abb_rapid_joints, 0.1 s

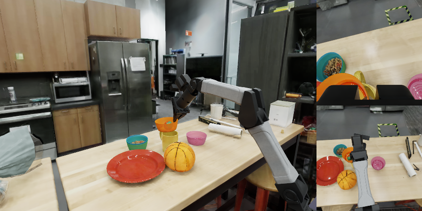R joints 5 124 133 -54 2 18, 541 55 163, 71 2 -71, -16 -97 -19, 3. Camera -127 638 458, 79 -57 -23, -59 -81 -2
MoveAbsJ [5.0,124.3,133.2,-54.0,2.2,18.1], vmax, fine, tool0;
g_MoveTo 2.7;

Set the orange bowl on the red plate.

MoveAbsJ [8.4,121.6,131.3,-50.6,-0.3,16.9], vmax, fine, tool0;
g_MoveTo 0.0;
